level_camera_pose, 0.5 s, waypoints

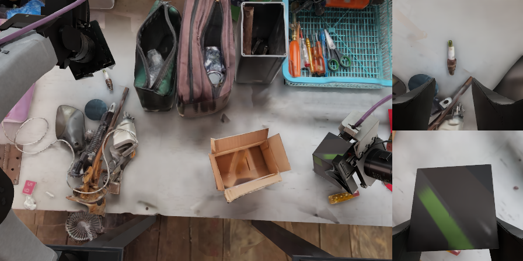R 312 619 51, -44 82 37, 71 6 70, 68. L -250 608 279, -14 92 36, 92 -1 39, 47. Camera 692, -2 98 19, 100 2 0
R578655263456582537571506570068 L437652320486592536592499539047

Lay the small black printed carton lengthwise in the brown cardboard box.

R588655266488598516564495577027 L437652320485592536592499539046
